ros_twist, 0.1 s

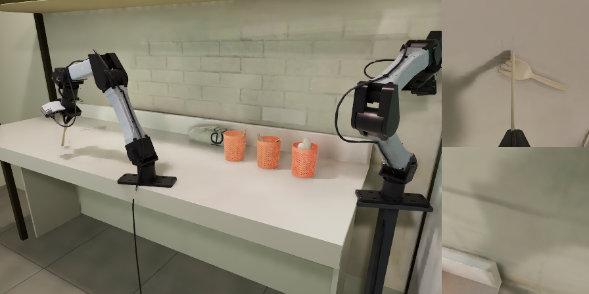R 193 -447 306, 85 -1 -53, -2 -100 -1, 98. L 242 861 141, 25 46 -85, 40 76 52, 1. Camera -943 -29 478, 93 16 -33, 17 -99 -1

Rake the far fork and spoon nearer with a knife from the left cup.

right_twist: {linear: {x: 0.000, y: 0.000, z: 0.000}, angular: {x: 0.00, y: 0.00, z: 0.00}}
right_gripper: {position: 0.098}
left_twist: {linear: {x: 0.008, y: 0.013, z: 0.211}, angular: {x: 0.05, y: -0.02, z: 0.01}}
left_gripper: {position: 0.000}
